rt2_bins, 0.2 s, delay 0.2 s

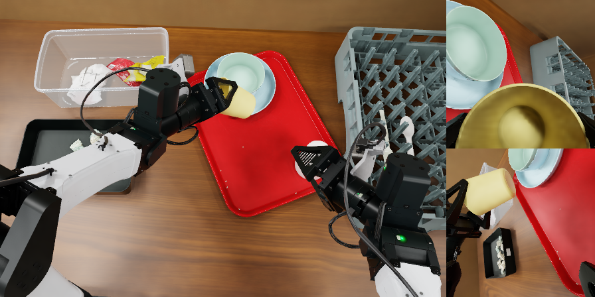R 280 -169 192, 65 60 -46, -16 -49 -86, 88. L 439 -2 174, 69 -60 -41, -9 -62 78, 75. Camera 27 -31 817, 40 2 -91, 5 -100 0

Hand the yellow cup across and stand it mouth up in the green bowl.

0 124 115 129 94 140 130 22 141 123 126 158 125 121 68
